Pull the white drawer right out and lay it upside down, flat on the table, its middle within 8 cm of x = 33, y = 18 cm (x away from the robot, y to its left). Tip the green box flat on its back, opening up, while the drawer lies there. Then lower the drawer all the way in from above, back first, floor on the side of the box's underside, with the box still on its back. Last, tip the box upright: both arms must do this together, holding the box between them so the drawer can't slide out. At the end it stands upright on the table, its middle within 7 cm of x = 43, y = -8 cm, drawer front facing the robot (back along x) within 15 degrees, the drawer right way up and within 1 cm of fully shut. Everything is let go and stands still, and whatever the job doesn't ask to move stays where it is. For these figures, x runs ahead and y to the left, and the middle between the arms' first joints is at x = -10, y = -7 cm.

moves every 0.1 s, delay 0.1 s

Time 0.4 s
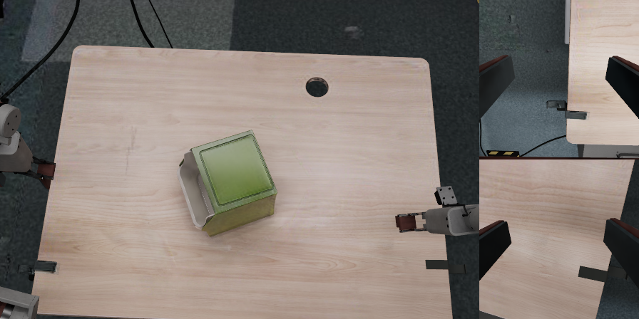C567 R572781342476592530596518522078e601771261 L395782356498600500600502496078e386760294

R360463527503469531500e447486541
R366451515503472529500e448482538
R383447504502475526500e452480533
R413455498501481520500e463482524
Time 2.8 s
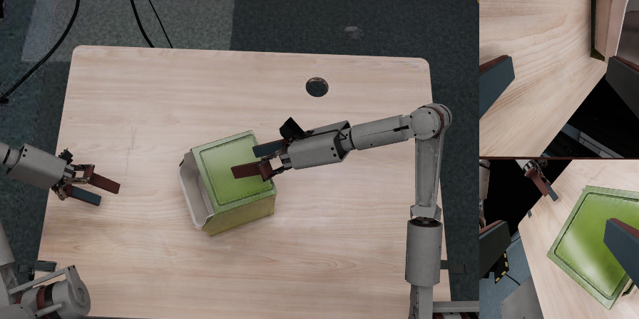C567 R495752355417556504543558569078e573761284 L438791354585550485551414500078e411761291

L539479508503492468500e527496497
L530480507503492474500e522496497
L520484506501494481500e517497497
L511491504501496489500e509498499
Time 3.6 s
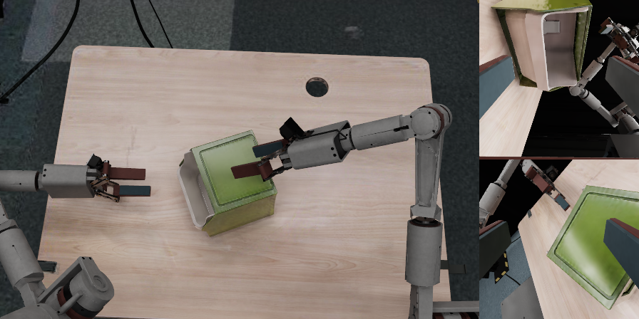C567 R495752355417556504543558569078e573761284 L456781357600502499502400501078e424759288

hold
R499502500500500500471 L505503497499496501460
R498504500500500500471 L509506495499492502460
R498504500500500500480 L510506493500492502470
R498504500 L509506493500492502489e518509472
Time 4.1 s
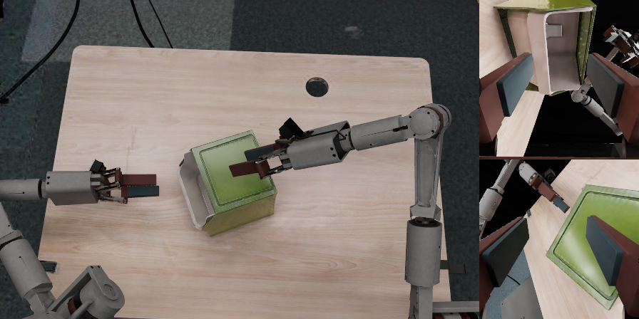C567 R495753355417556504543558569050e573761284 L458782356600504507504400501044e429760284

R498505500 L510506493499491502500e517510468
R498504500 L510508491499492502500
R498504501 L510507492499492502500
R498505501 L510506493499491502500
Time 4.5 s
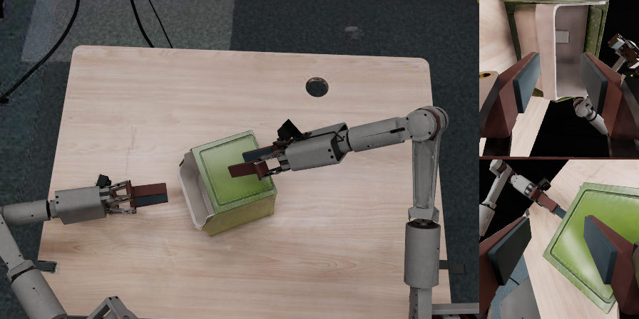C567 R495755356417556504543558569049e572761283 L462784354598507520506400502038e436763271

R498504500 L509509490500492502500e494519448
R499504500 L510510490499494502500e494514455
R498505500 L512508493499494502500
R498504500 L510506494499495501500
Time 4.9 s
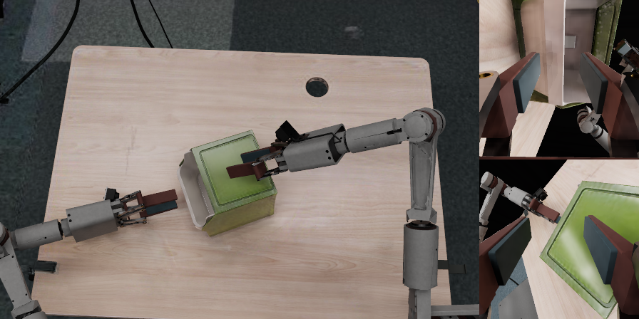C567 R494757356417556504543558569049e572762283 L466787351594510532509400503038e434770252

R498505500 L510503499e493506481
R498506501 L511503502e489506487
R497506501e505501499 L512503502
R497506500e505502499 L512502503
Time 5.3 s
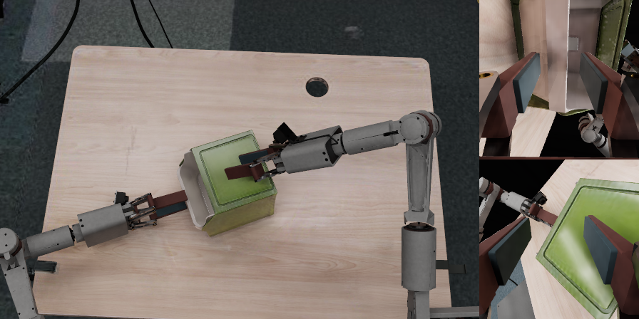C567 R492759356417556504543558570049e572762282 L470788351593510535509401504038e431772244

R498507500 L507501502e484507490
R497507501 Le475510487
R498504500 L500502497500501501463
L500501499500500501463
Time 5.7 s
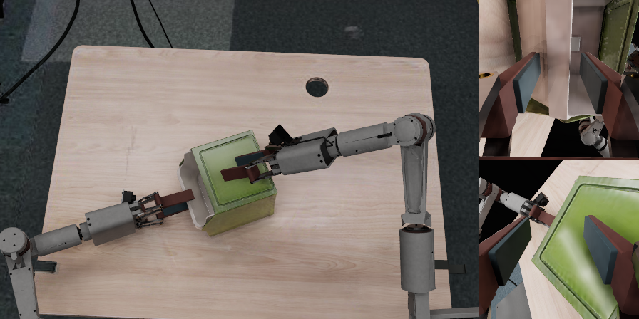C567 R491762356417556504543558569049e573763281 L473789352593510535509401504032e427774242

L500500500500500500475
L500500500500500500482
L500500501500500500482
L500500500500500500482
R500503500
R500506500
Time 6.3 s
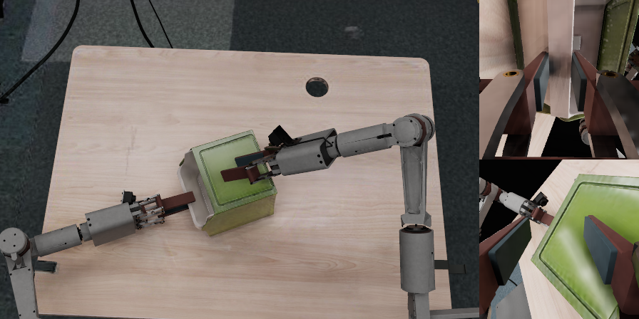C567 R491762356417556504543558569049e573763281 L473789352593510535510401504019e426774241

R500507500 Le478506491
R500507500 Le471508489
R500504500 L493502496
L490499495
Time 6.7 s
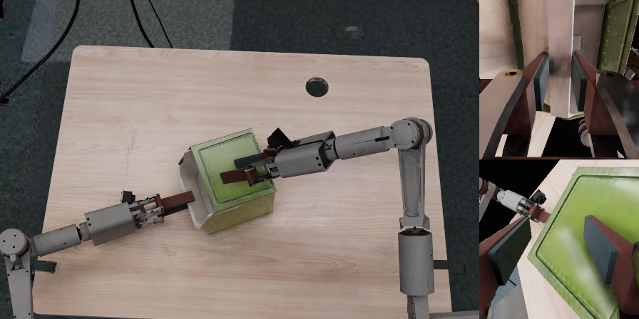C567 R491764356417556504542558570049e573764280 L473789352593511535510401504019e420776239

L488500495e464507486
L488500495e458507485
L488502493
L489501493
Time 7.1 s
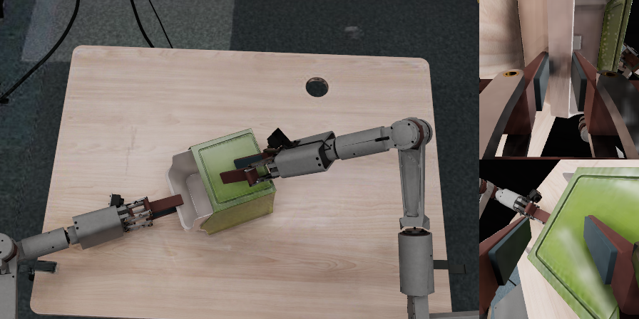C567 R491764356417556504542558570049e573764280 L467789350593511535510401504019e411777237

L489499494e472502489
L489499495e470502489
L489501493
L489500493
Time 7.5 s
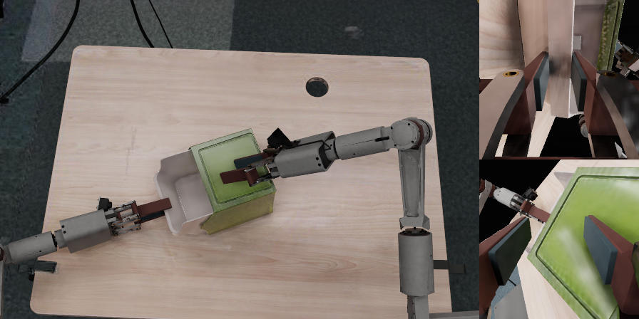C567 R491764356417556504542558570049e573764280 L462789348593511535510401504019e404778234

L489500494
L490500494
L489499494
L489499494e480500492
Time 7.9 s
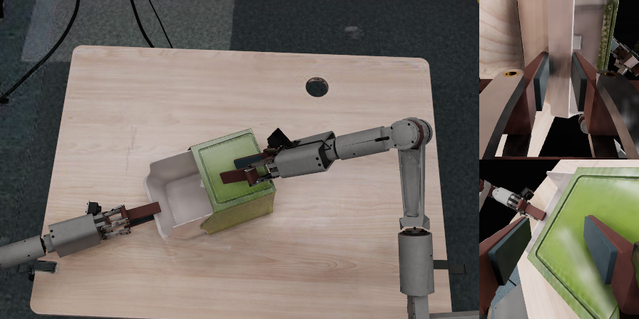C567 R491764356417556504542558570049e573764280 L456789346593511535510401504019e401778233

L489499494e480500492
L490500494
L490500494
L489499494
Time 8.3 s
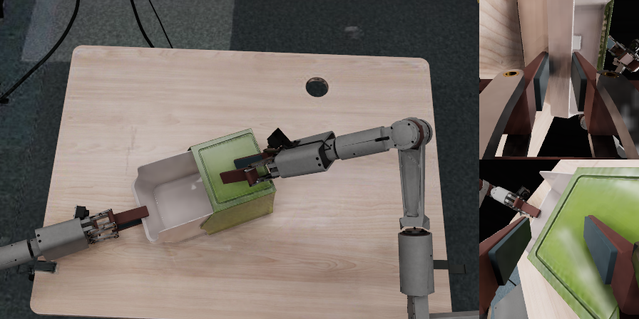C567 R491764356417556504542558570049e573764280 L451789344593511535510401504019e397778231

L489499494
L490499495
R501498500 L490500495
R501496500 L490499494
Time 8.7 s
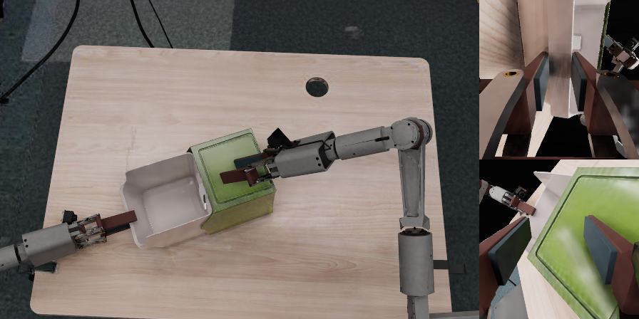C567 R491764356417556504542558570049e573764280 L445789342593511535510401503019e394777229

R500495501 L489499494
R500495500 L490500495
R509488498497502500500 L486491496500500498490e488499498
R518481497493505500500 L481482497501500496490e486499500
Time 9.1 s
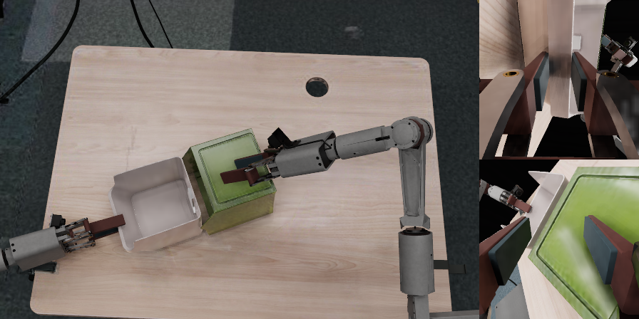C567 R492763356417556503543559568049e573763281 L440788339593510535510401503019e390777228

R521479498492506500500 L478480499501500496490
R521480498493505500500 L479480498500501497490
R522479498493505501500 L479480498500501497490
R522479498493506501500 L479480498500501496490
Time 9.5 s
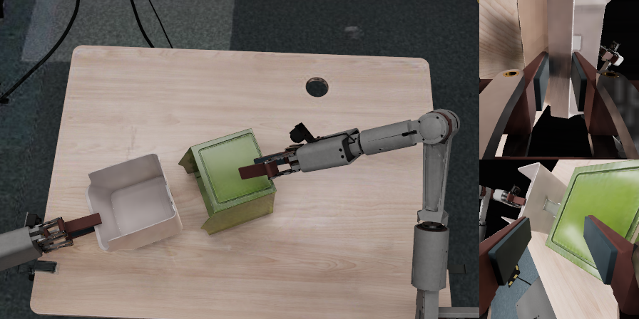C567 R501755354417556503548567557049e575762283 L430780338594505535505400501019e386777229

R521480498493506500500 L479480498500501496490
R521480498492505500500 L479481499500500497490
R512488499496503500500 L489489500e490498501
R502496501 L499496501e495499501
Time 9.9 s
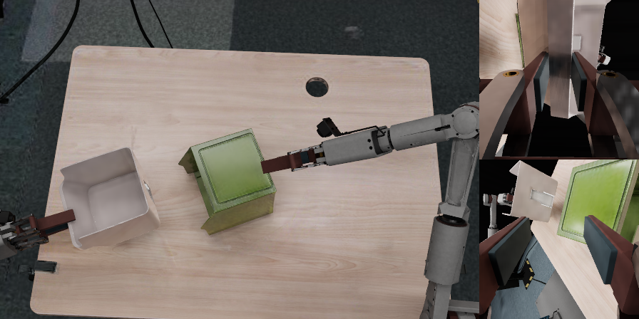C567 R509747353417556503551573545049e577760286 L421773337594501535501400500019e381776230

L502497502
L502498501
L502498501
L502498502
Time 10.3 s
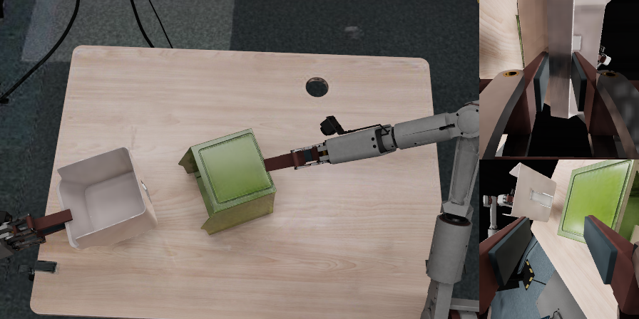C567 R510746353417556504552573545049e578760286 L420773337594501534501400500019e381776231

hold
hold
hold
hold
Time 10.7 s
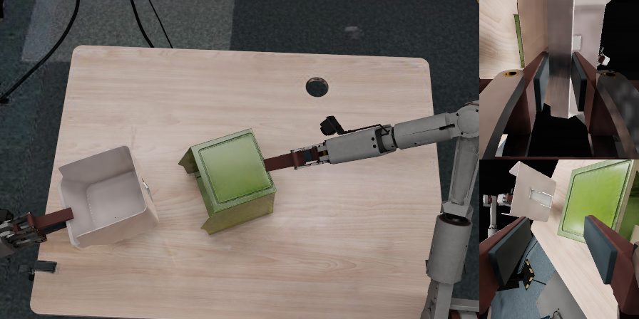C567 R510746353417556504552573545049e578760286 L421772338594500534500400500019e380776231

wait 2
L500500500479500491490
L500500500459500483490
L500500499455501482490
L500501499454501481490
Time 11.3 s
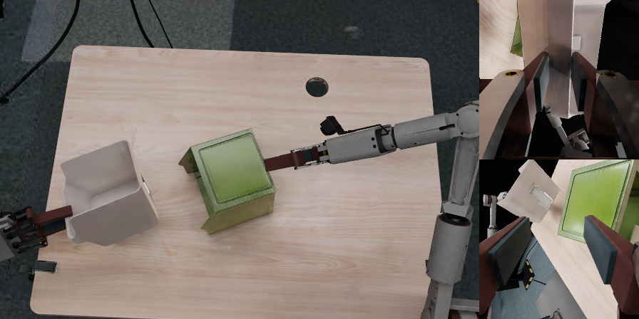C567 R510746353417556504552573545049e578760286 L421772338594500534485410541019e377775230

L500501499454500482490e496499497
L500501499455500482490e498499498
L500500501456500482490
L500500500455500482490
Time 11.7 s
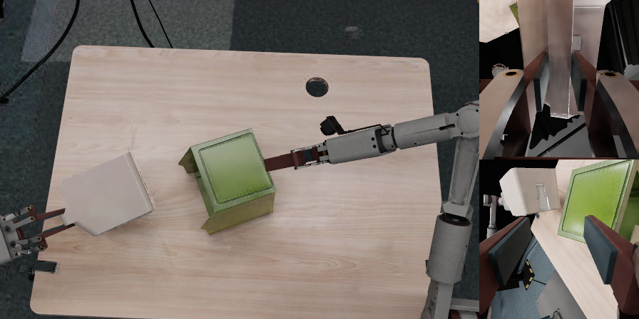C567 R510746353417556504552573545049e578760286 L421772338594500534468467589019e373774228

L500500499454500482490
L500501499454500482490
L500501499455500482490e492497497
L500501499455501482490e492497498
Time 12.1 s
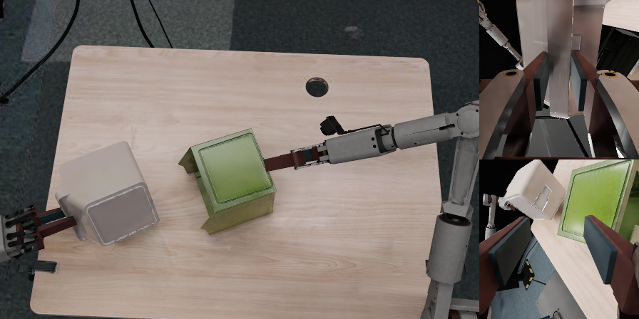C567 R510746353417556504552573545049e578760286 L421772338594500534469544584019e366772226

L500500500454500481490
L500501500454500482490
L497506500470504487490
L495510501484506491490e466487516
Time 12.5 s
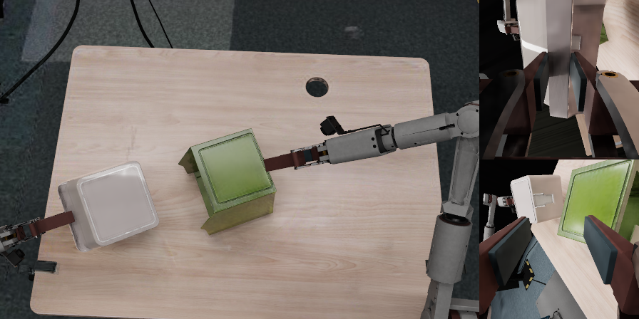C567 R510746353417556504552573545049e578760286 L421773338594500533488593535019e360769226

L493512504486506492490e463484519
L493512502486508492490
L493512504486507492490
L493511505487507492490e469482528
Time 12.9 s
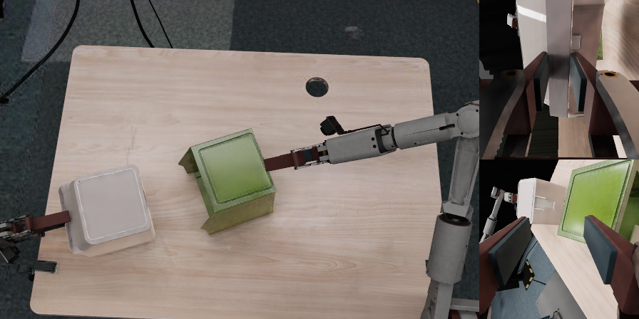C567 R510746353417556504552573545049e578760286 L418777339597494524503599514019e349765235

L494514502491505495490
L497516501495502498490
L499508502e486490509
L500508501e482487509
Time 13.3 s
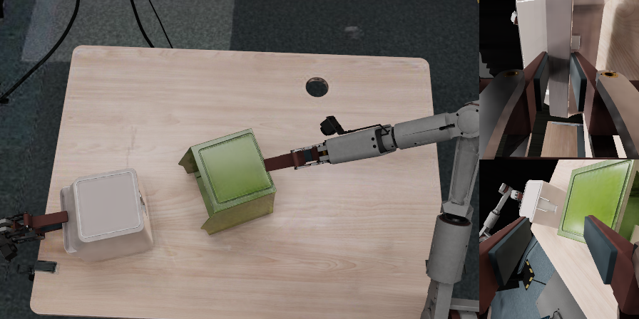C567 R510746353417556504552573545049e578760286 L417782340598490519510599502019e343761243

L500514498
L500508500500501500520
L500501500500500500520e496497503
L500500500500500500517e495496501
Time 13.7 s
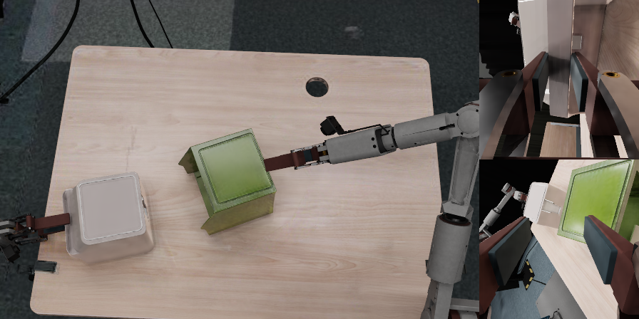C567 R510746353417556504552573545049e578760286 L417785340598490518510599501028e339758246

hold
hold
hold
hold
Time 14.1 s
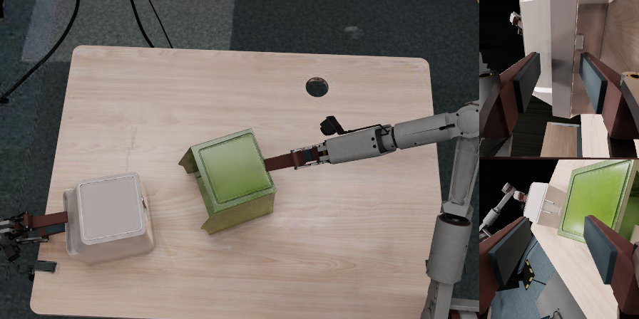C567 R510746353417556504552573545049e578760286 L417785340598490518510599501037e338757246

L494501499
L488501498
L487502497e483486503
L487502497e480483505
L490503497
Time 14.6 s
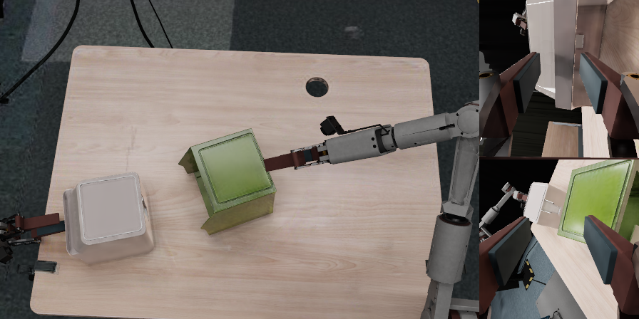C567 R510746353417556504552573545049e578760287 L412785339598489518511599502037e334754247

R516485497494504500500 L491480508502500508500
R532471495488508500500 L491460517504500515500
R537466496488509500500 L491452516506502516500e450439508
R537466496488509500500 L489454516506502517500e450428515
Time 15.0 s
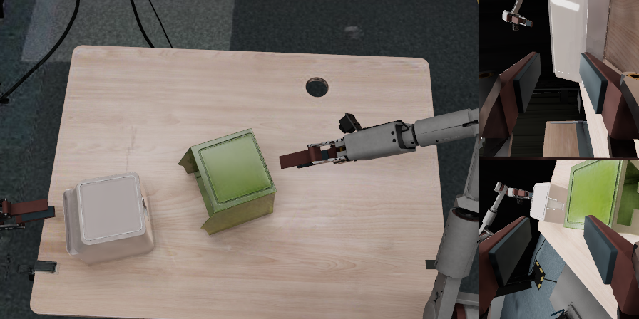C567 R518739350417556503554578531049e579757290 L408775344598502518497600506037e323742248

R536466496487509500500 L490455515504501518500
R536466496487509500500 L489453517505501517500
R520479500494506501500 L493473509526506515500
R504494501 L497494503545511513500e502505498
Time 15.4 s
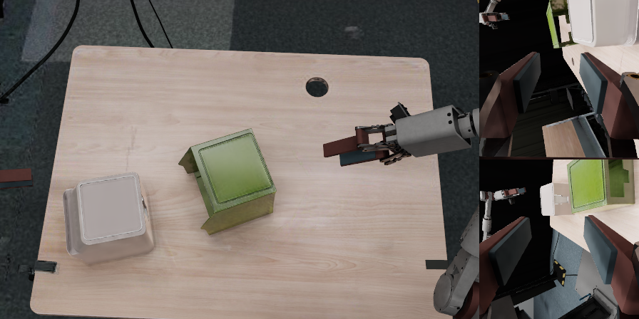C567 R533725348417556503556582509049e583750298 L404756351596523518473594522037e309719254

L501500500547512510500e509520495
L500500500548512511500
L500499501549512511500
L500499501548512511500
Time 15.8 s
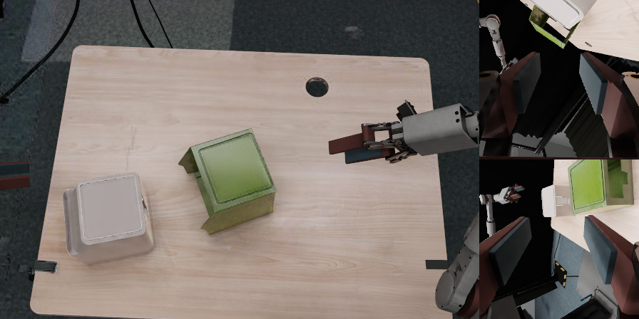C567 R534724348417556504556582509049e584750298 L404756351595525518472547584037e313727251

L500498501549512511500
L501499501548512511500e526536500
L501499501548512510500e528535503
L501498502549513510500
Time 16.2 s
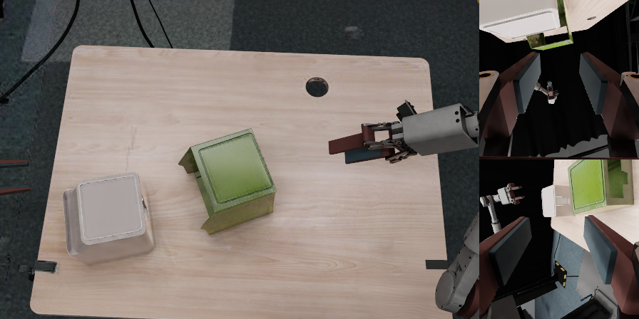C567 R534724348417556504556582509049e584750298 L404756351595525518490470595037e322741250

L500499502548512511500
L500499502548512510500
L501499501548512510500e528524508
L501498501548512511500e529523509
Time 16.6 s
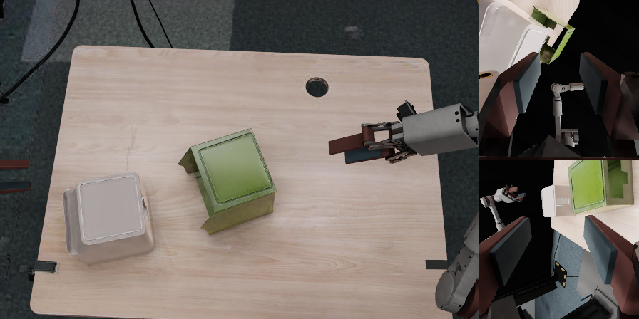C567 R534724348417556504556582509049e584750298 L404756351595524518514413547037e332751251

L501498502548512511500
L501498502548512510500
L501499501526507505500
L500499500504501501500
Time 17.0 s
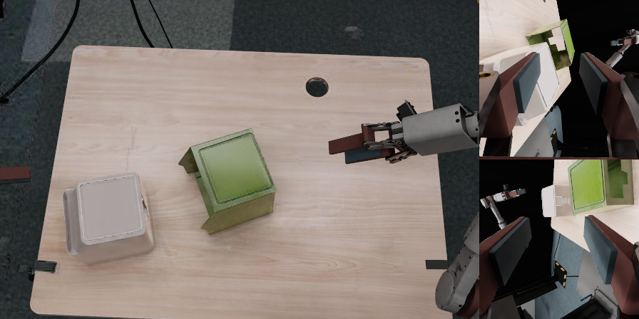C567 R534724348417556504556582509049e584750298 L405756351595524518528407477037e341758254

hold
Le504502501
Le504502502
hold
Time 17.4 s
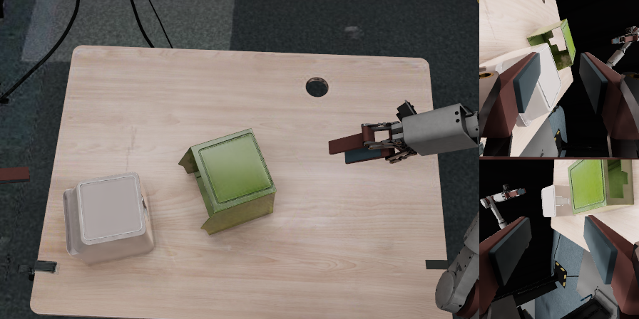C567 R534724348417556504556582509049e584750298 L404756351595525518529408475037e342759254

hold
hold
L504503503502500501500e502501502
L514510510506501505500e501500505
L527518518510502509500e500498510
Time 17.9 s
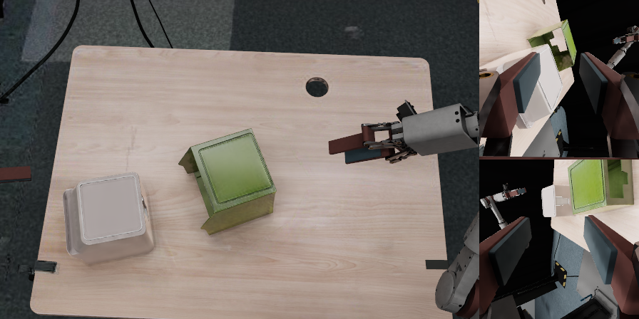C567 R534724348417556504556582509049e584750298 L406757353595526519530409473037e343759255

L539524524515504513500e499497513
L548527526521506516500e499497516
L555526523526508517500e500497517
L559518520529510517500e500496518
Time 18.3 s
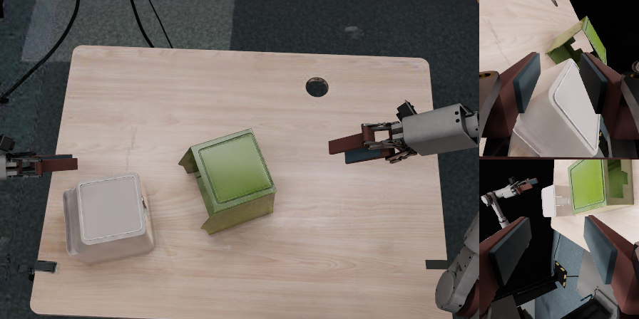C567 R534724348417556504556582509049e584750298 L423767363590538523544428446037e343758261

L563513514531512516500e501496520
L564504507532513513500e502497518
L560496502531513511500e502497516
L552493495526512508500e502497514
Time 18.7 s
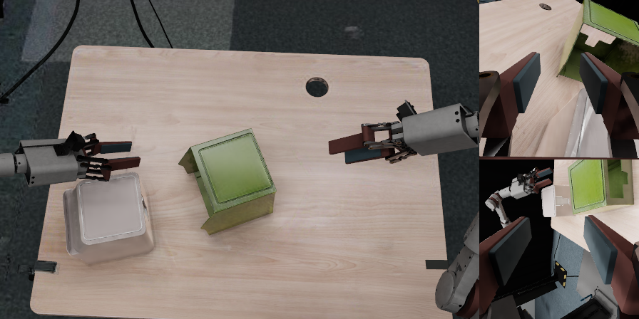C567 R534724348417556504556582509049e584750298 L450771368585544529543474414037e343756268

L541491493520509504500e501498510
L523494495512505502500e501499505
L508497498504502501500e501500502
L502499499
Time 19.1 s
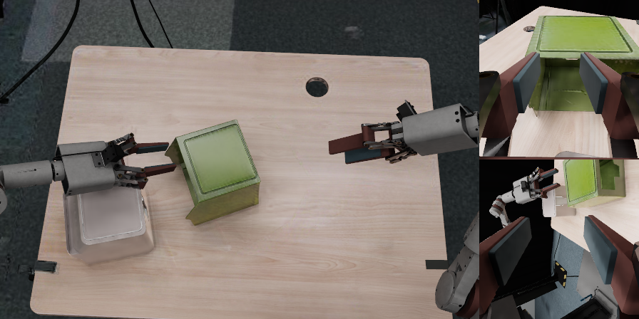C567 R534724348417556504556582509049e584750298 L464768365586540530533499406037e344756271

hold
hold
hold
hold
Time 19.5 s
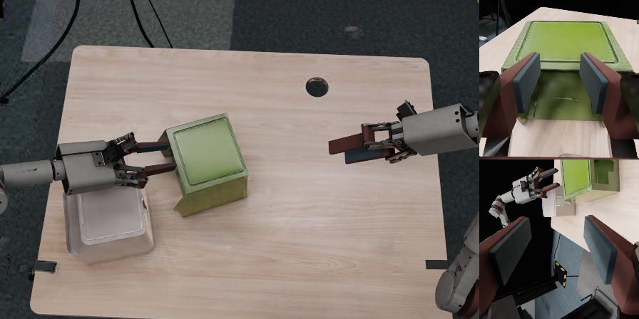C567 R534724348417556504556582509049e584750298 L464768366586540530533500406037e344755272

L496501503e499498502
L487503510499501501500e494492507
L478504517499503501500e490486513
L472500522e488484513
L473496521500501499500e489485511
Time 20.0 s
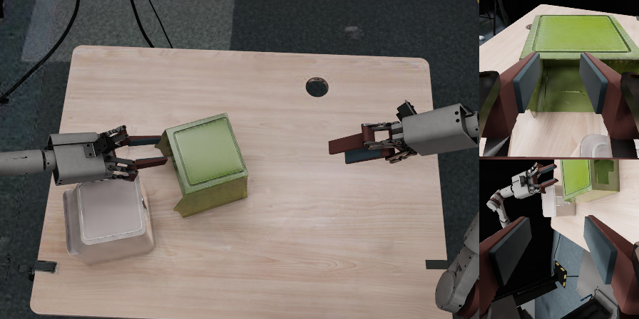C567 R534724348417556504556582509049e584750298 L458769370587541528530499405037e342752275

L481496514e492489508
L492498507e497495503
L498500502
hold
